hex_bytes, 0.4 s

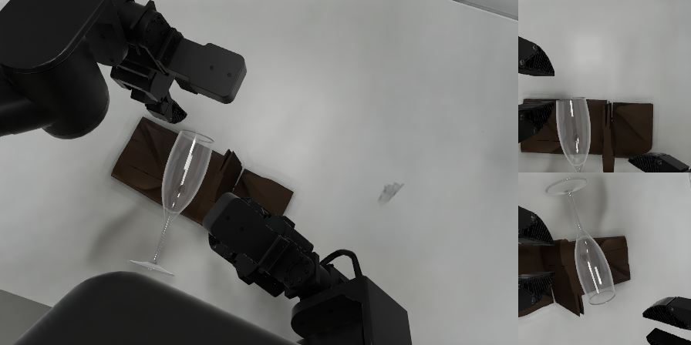R -43 851 86, -46 80 39, 61 -4 79, 30. L -106 810 251, 16 99 -5, -41 2 -91, 30. Camera 966, 0 98 18, 100 0 0

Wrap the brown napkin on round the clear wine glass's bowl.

81B90989B6228F7A6AB71800800800800800800B72
